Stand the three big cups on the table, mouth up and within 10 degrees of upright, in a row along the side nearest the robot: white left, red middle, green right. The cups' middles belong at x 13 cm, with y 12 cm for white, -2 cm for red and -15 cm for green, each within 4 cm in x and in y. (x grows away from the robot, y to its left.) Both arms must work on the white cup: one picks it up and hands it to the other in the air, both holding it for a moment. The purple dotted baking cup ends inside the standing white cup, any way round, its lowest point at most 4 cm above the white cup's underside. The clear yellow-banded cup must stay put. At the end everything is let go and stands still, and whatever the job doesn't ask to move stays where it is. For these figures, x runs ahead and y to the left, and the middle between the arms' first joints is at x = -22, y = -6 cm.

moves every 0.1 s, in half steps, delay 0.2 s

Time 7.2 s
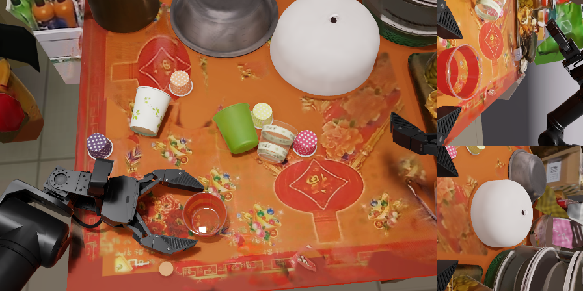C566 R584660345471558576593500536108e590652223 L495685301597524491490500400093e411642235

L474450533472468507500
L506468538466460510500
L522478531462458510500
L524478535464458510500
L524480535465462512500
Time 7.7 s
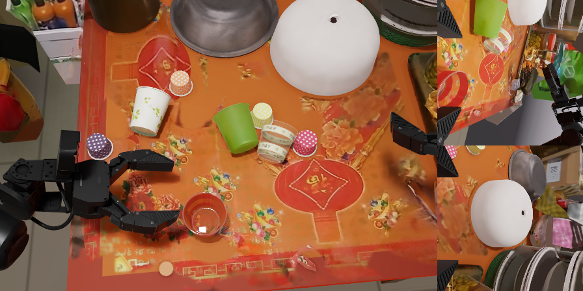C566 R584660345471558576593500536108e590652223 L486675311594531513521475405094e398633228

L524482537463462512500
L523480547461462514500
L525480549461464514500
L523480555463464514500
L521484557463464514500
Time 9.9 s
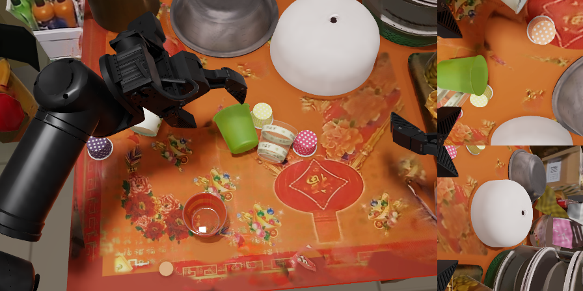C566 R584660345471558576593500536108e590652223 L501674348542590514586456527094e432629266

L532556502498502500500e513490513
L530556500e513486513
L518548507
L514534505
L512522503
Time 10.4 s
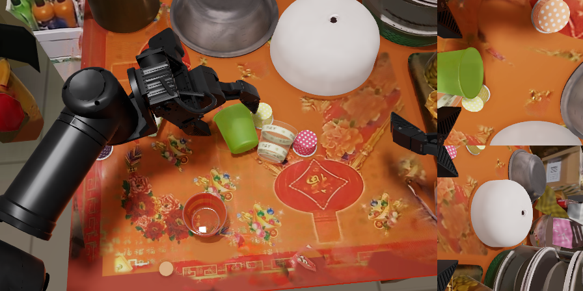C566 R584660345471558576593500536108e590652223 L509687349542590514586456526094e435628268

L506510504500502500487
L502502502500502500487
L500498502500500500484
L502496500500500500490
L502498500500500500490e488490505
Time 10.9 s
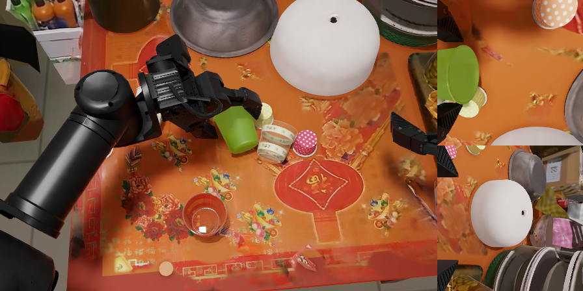C566 R584660345471558576593500536108e590652223 L510690350542590513586456526083e437628269

L502498500500500500493e486488505
L496500502502500502487
L500500500500500500487
L500500498500500500488
hold
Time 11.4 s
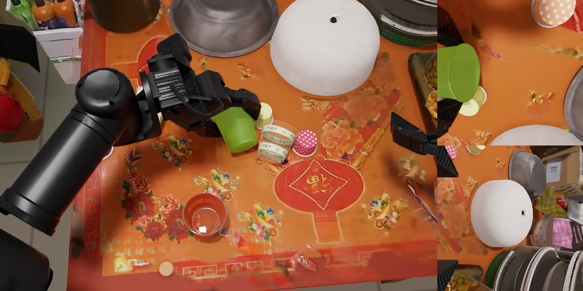C566 R584660345471558576593500536108e590652223 L510690350542590514586456526075e436627270

hold
hold
hold
L500474500512504497490
L502448502524510495490
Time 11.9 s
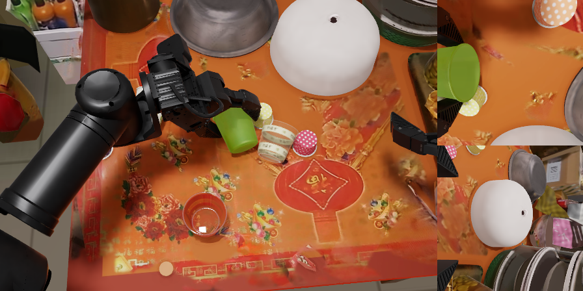C566 R584660345471558576593500536108e590652223 L510690350542590513586456526075e435627269

L508426492540520492490
L513412483552526491490
L520424461554528491490
L529440446554530491490
L534468426552530491490
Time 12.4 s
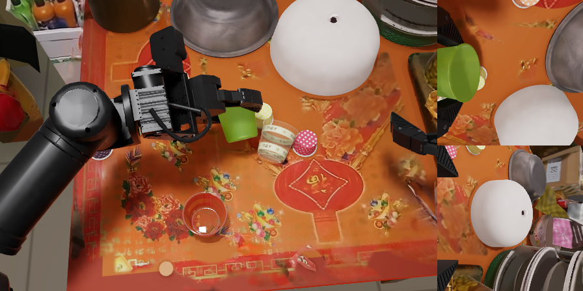C566 R584660345471558576593500536108e590652223 L511674349550580535585448497075e423629262

L538482416552530493490
L543500402552532493490e463538410
L548508393550532493490e469536408
L546516391548530493490
L544516393550532495490
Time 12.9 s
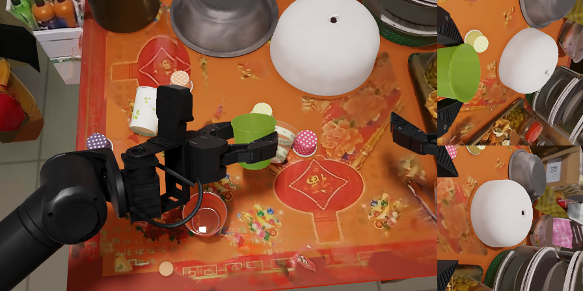C566 R584660345471558576593500536108e590652223 L519666332566553554575458449074e410636243

L539530402548532495490
L535538412548530495490
L519566445544526498490e526532461
L508584472538526498490e547540479
L498572494518512499490
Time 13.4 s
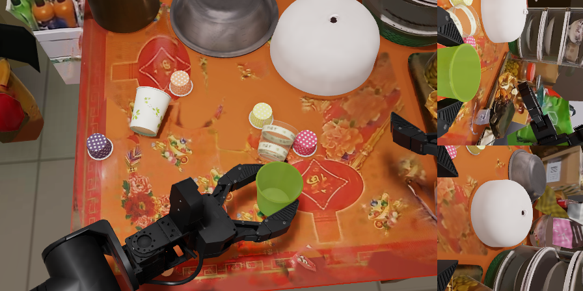C566 R584660345471558576593500536108e590652223 L529670309583522551554489416074e407641228

L492548504
L496530502
L494530498
L492532498496498506490
L492532498496498506490
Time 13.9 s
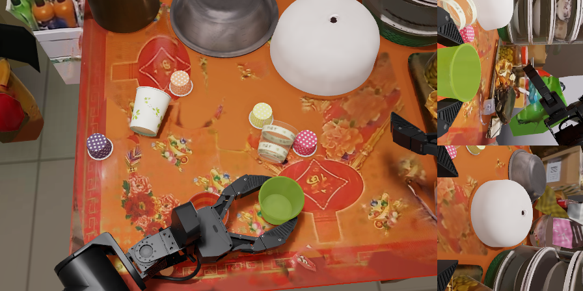C566 R584660345471558576593500536108e590652223 L531677308588512546546500411074e413646226

L492532498496498504490
L492532498496498504490
L492534496494498506490
L492534496494498506490
L492534496494498506490
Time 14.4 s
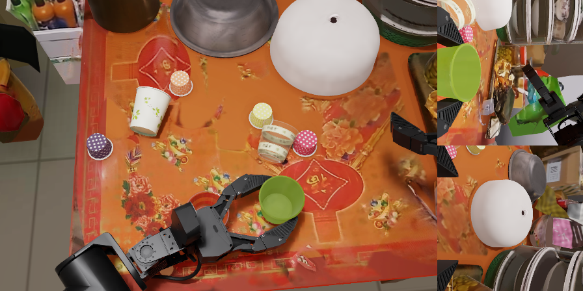C566 R584660345471558576593500536108e590652223 L531677308588511546546501411074e414647226

L492532496494498506518
L492532496494498506518
L469516484494500506514
L446500473494500506506
L413472481490490505500
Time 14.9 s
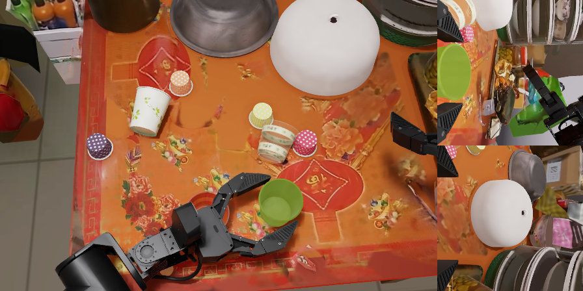C566 R584660345471558576593500536108e590652223 L530677307588512546546501411087e412645225

L393448490484482503500
L391456528472468505500
L395476560462458506500e451446475
L396484572464456510495e465458488
L388492578467456516495
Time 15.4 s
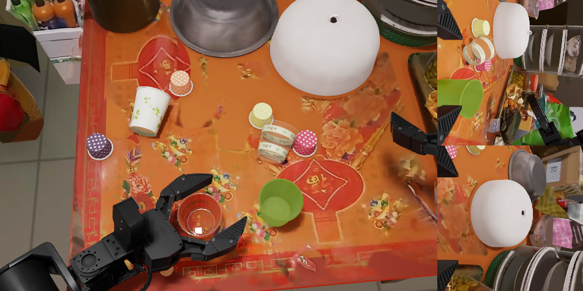C566 R584660345471558576593500536108e590652223 L502672311574530560566485426091e394631219

L390498582471458522494
L388500586475460525500
L392502584477464525495
L392504584479466527500
L421502564485476521500e520516541
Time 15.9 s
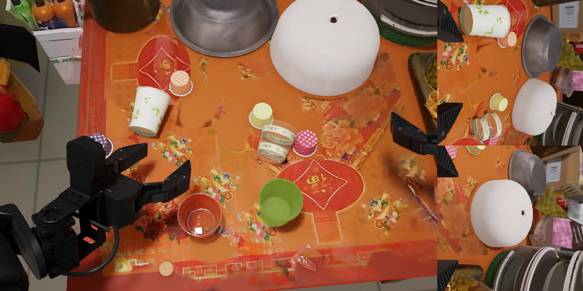C566 R584660345471558576593500536108e590652223 L473675331539561569591484463084e389624222

L447498549493484512500e520516529
L473500523496490504500
L491498511
hold
hold
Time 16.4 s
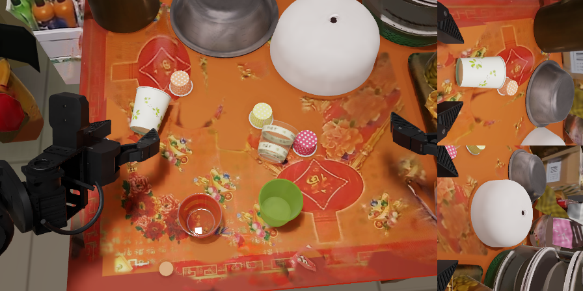C566 R584660345471558576593500536108e590652223 L461676340523569568597491476082e392626229

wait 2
L503512512
L505526524
L510540534
L512548541
L514546539
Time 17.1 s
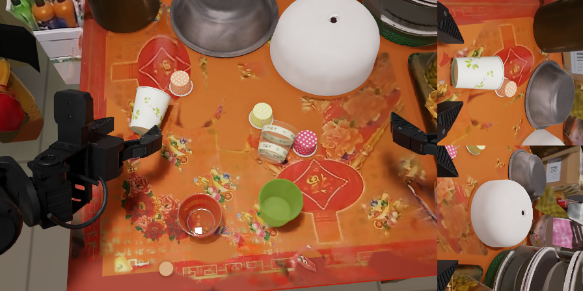C566 R584660345471558576593500536108e590652223 L461679344523569569597491477082e395628232

L512542537
L509528528
L505520518
L503508510500500500470
L502502504500500500470
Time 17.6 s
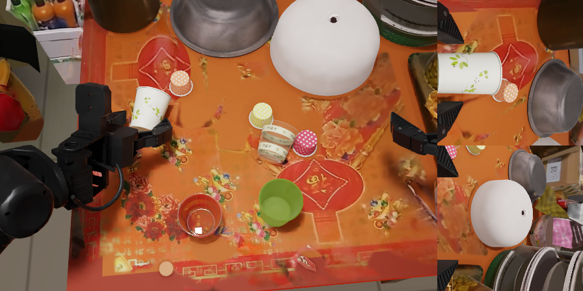C566 R584660345471558576593500536108e590652223 L464689353523570568597491477082e402633238

L502498500500500500477
L502500498500500500490
L500502500500500500490
L500502500500500500490
R472498496498488506500 L502476500510504499490
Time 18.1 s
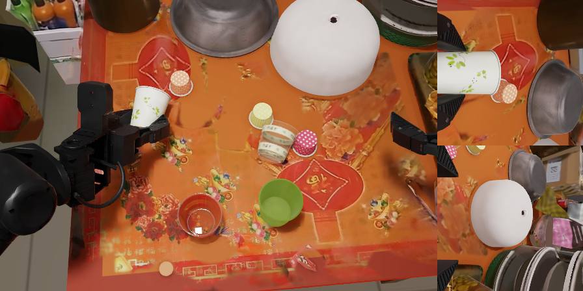C566 R584660345471558576593500536108e591652223 L464689354522569568597491477062e402633238

R443496489495478512500 L504452502520510501490
R409492483491464521500 L513424489534520500490
R379490476487452527500 L523402479544526500490
R372488475486448529495 L541414446544532496490
R372486473486448529495 L556428425542536494490
R372484473485450527493 L565460402534534494490e480496433
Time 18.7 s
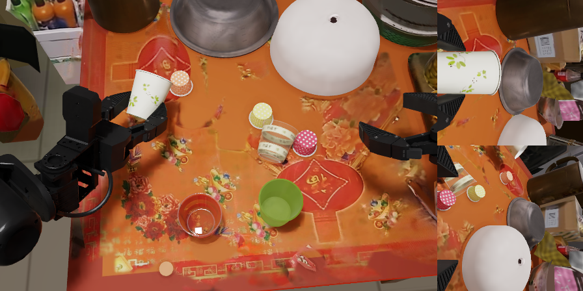C566 R562658340439555557576520562108e594651229 L468670352535547581592500461062e395629230

R370484471485450527495 L568474394530534492490e491504438
R370482467483450525495 L565490396522530491490
R370482465481450525500e490478577 L557500405516526493490
R376478467483452523500 L544506428510518495490
R384480468483454521500 L527508450506512496490
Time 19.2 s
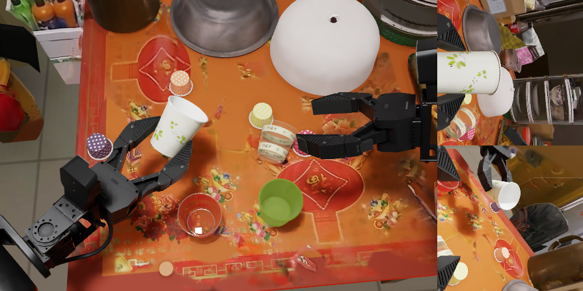C566 R528654331410541514533546583100e595647244 L484659329561520577577511437062e391627216

R413484477487466515500 L513504477502506498490
R437488485491478511500 L504506492
R470492494496490506500
R490498497
hold
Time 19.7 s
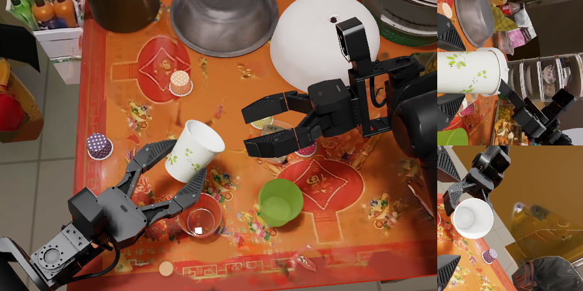C566 R505650324405527482500558582099e589642258 L490660320567516573572512431062e391628214

hold
R486504497
R472510494
R453518488
R443520487
R443518485
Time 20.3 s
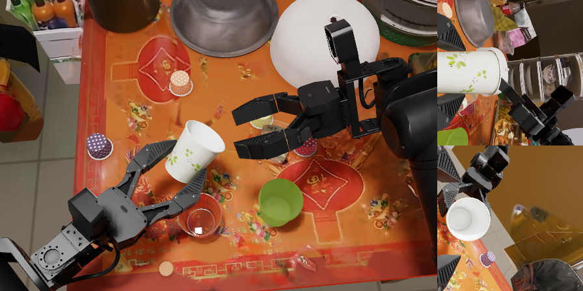C566 R500652323405526481500558582099e586643258 L490660320567516573572511431062e391627214

R449516487
R465512490e496500500
R476508493e506498504
R494506498500500498462
R498500500500500500462
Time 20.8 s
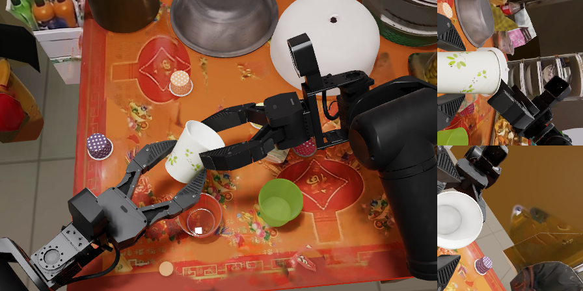C566 R489655321405525481499558581099e580645257 L490660320567516573572511431062e391627213

R500500500500500500468
R500500500500500500485
R498500498500500500488
R498500498500500500488
R500498500500500500488 L500500500500500500519
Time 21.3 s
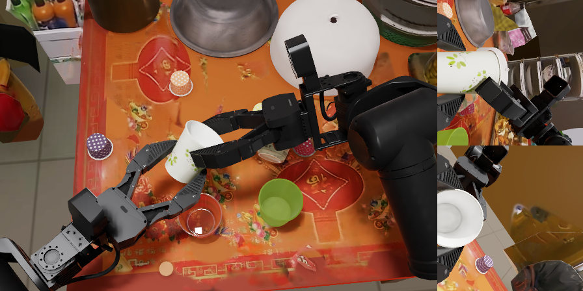C566 R489655321405526481500558581073e581645257 L490660320567516573572511431062e390627213

R500500498 L500500500500500500519
R488520499502498498490 L481496481500500500515
R476540499504496496490 L462492460500500500507
R447550477519486485490e497492514 L427488454496512506500
R422548456533478476490e495488522 L401484455493524512500
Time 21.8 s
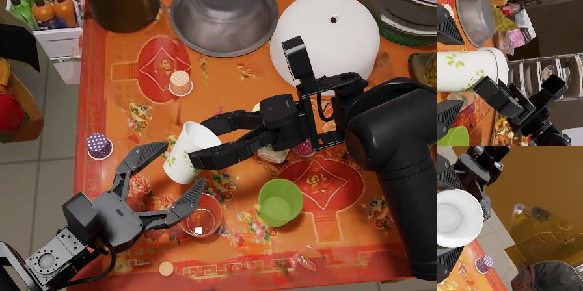C566 R487658320406527480499557582073e581645258 L487659318567516573572511431079e388623213

R413532439539470472490 L384482494489536525495
R416520434541470472490 L387488520484546531495
R418514436543470472490 L391490552484538539492
R418518436541470472490 L401502563482528545494
R429526446541468472490 L422510568480522547493
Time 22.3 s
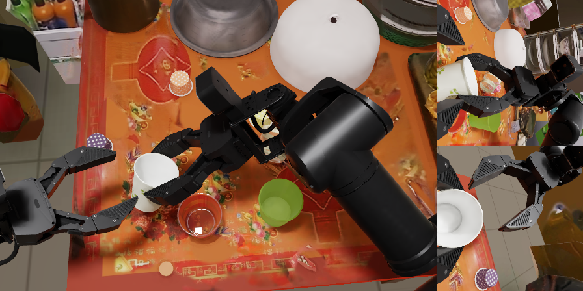C566 R469668309419553475491531595073e577641263 L463658312581538545545511411076e379603214

R437536451541468472490e459458550 L432514572481516549500e532558578
R465552474535476476490 L448518571483512551495
R492564492529480480490 L456522572483510551500
R504552502515490489490 L463528564481510549495
R502532502504498496490 L467532560482508547500
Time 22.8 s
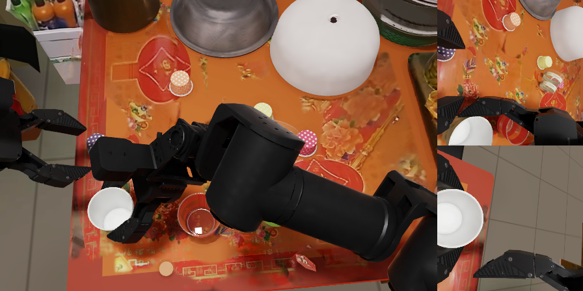C566 R454677298440577480471503596073e568634273 L443667326559579519522506403068e386612231

R502514506 L478524545488506535500
R502506502e506492508 L488516531491504524500
Re505490510 L491506515495500512500
R502500506 L498500506
L498498502
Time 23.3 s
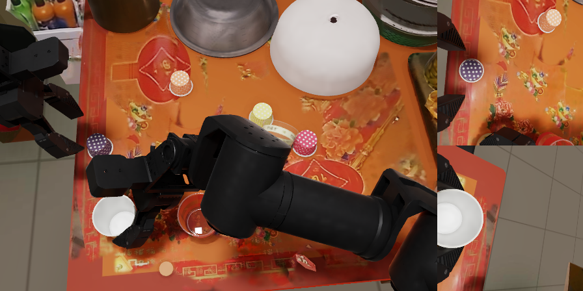C566 R454683298443580481469501595073e568634274 L437674336531595505516500401064e396612252

hold
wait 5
R500506500
R500512500
R502516498
R500500500
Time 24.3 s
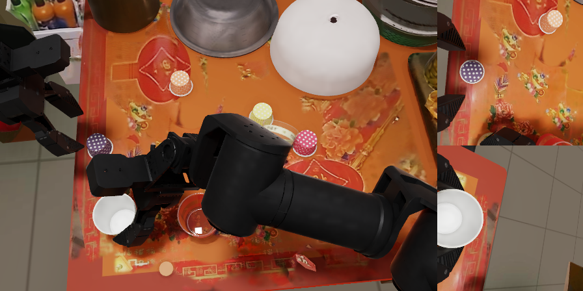C566 R454683298443580482469500595073e568633274 L436674337530595505516500401064e397612253

R500500500500500500490
hold
hold
hold
hold
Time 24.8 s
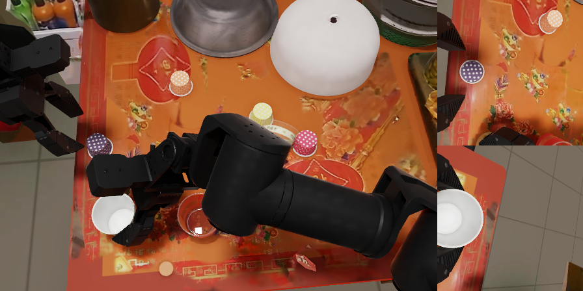C566 R454683299443580482469499595073e568633274 L436674337530595505516500401064e397612253

R500502500500500500523 L504520504
R500500500500500500523 L510542505
R508482502500500500519 L514562503
R514464505500500500508 L516572501
R525436511 L512556499
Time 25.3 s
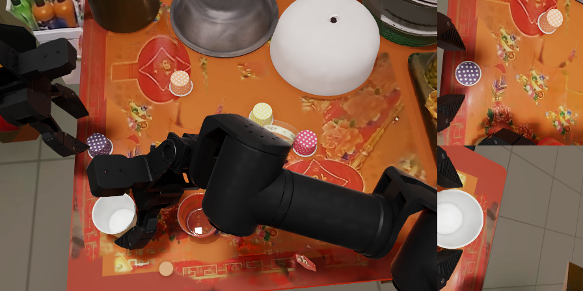C566 R454683298443580482469499595090e568633275 L438678338530595505516500401064e398614254

R531420514 L508540498
R523432515 L500520500500500502469
R515452513e517474521 L498510498500500502469
R508476506e511482513 L498504498500500500477
R504490508 L498504498500500500492
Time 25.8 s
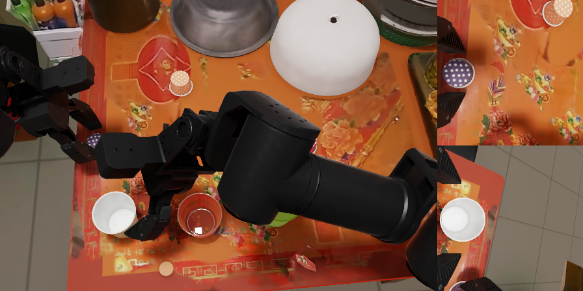C566 R460670300443580481469500595095e572629278 L441688338530595505516500401049e401617255

L498504498500500500495
L498504498500500500495
L498502498500500500495
L498502498500500500505
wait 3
R528498499500502502500 L504480492498496496500
R556496499500504504500 L511460485495494490500
R598494503498506504500 L527422473495492484500
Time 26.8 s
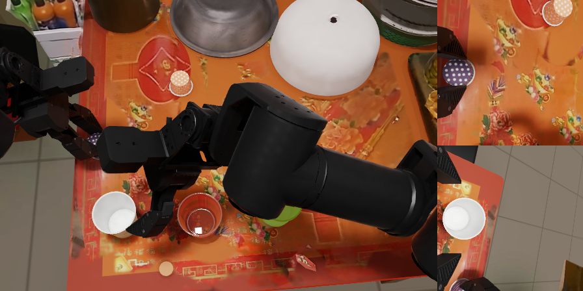C566 R462668301442580482469499595095e576627279 L441688338531595504516499401039e401617254

R626492501498506506500 L536398458495490480500
R640492503500506506500 L543404436498498492500
R640492501500504504500 L544420418500504506500
R640492501 L551446399503514520500
R642492502 L548466393506518530500
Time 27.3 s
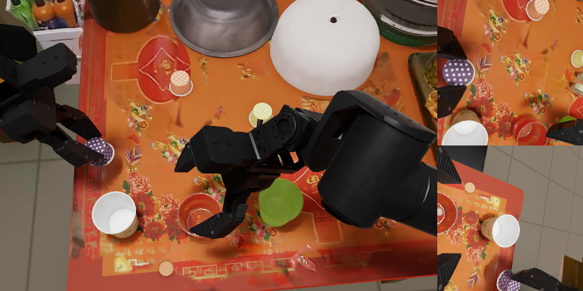C566 R489666300438577484472498596095e601626269 L447669326538592502523492403039e394613248

R642492502500500496500 L547482401504520532500
R642494504e586444429 L541490412504520530500
R636492505500498494500e574440432 L527500442503514520500
R632496503500496492500 L520506467503510510500
R600498507502498494500 L507502490
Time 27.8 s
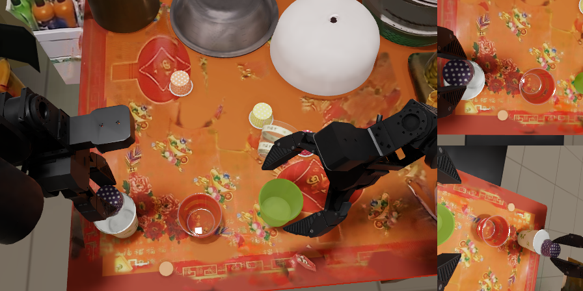C566 R524663300439577483471498596095e627614253 L457664302515599501511499401039e391607247

R570500504500500494500 L506496498e498482508
R534500500 L502494504e498482506
R512500501 L498492506
L500496502
L502496502
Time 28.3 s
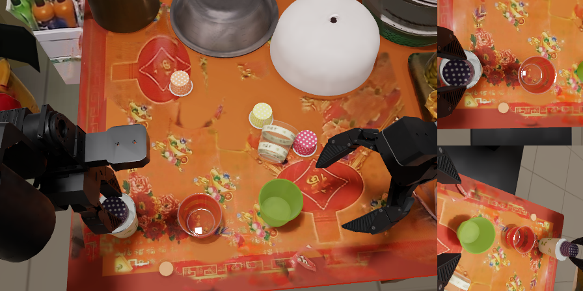C566 R543662301443580482469499595095e637602245 L458665299511599501508500400039e391605249

L502496502
hold
hold
hold
hold
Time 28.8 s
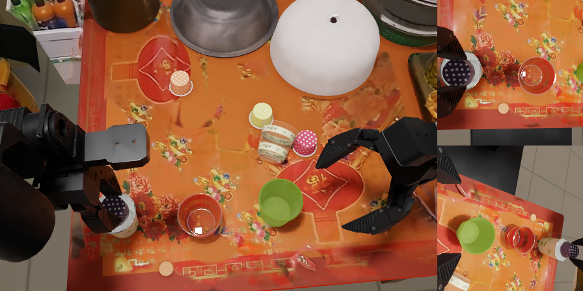C566 R543662301443580482469499595095e637602245 L458665299511599501508500400039e391605249

L496508502
L490514507
L490528503
L492536502
L496536498
L496534498
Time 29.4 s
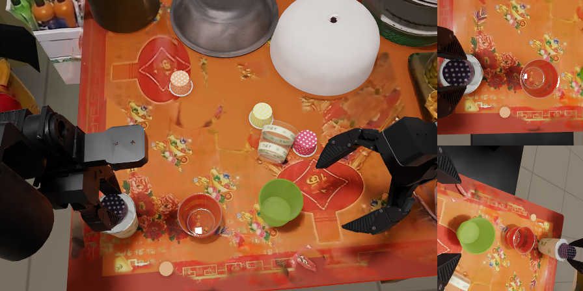C566 R543662301443580482469499595095e637602244 L457668300511599502508501400039e391606248

L498526498
L500518496
L502508498
hold
hold
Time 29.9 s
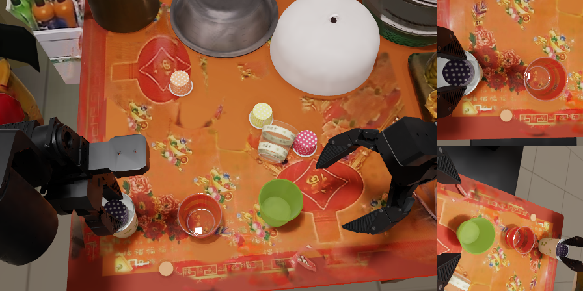C566 R543662301443580482469499595095e637602244 L457675300511599501508500400039e391608246

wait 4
L500500500500500500514
L500500500500500500507
L500478500
L500458500
L498428504
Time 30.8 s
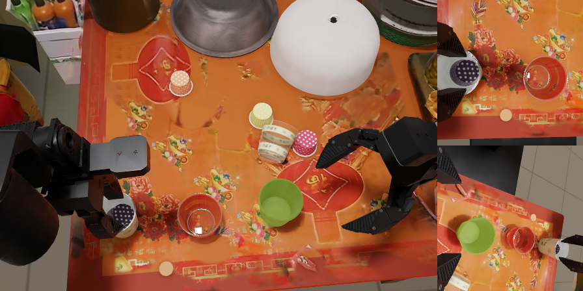C566 R543662301443580482469499595095e637602244 L457674300511599501508500400046e391608247

L498410504
L498426506
L498450504
L498476500e496474504
L498492502e496482502
